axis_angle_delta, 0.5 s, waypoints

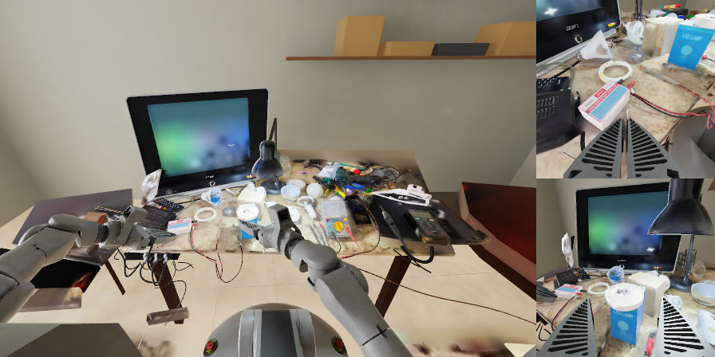R 354 68 142, 83 49 -26, 50 -86 0, 108. L 381 397 21, 58 -51 -64, -66 -75 -1, 6. Base. Camera -240 25 642, 86 -1 -50, -1 -100 0

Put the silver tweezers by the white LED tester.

right position: 4.4 2.8 -1.7; rotation: -0.06 -0.97 0.24 0.2; gripper: 10.8
left position: -0.1 0.0 -0.1; rotation: -0.09 0.87 -0.49 0.2; gripper: 0.3
base: 0.0 0.0 0.0
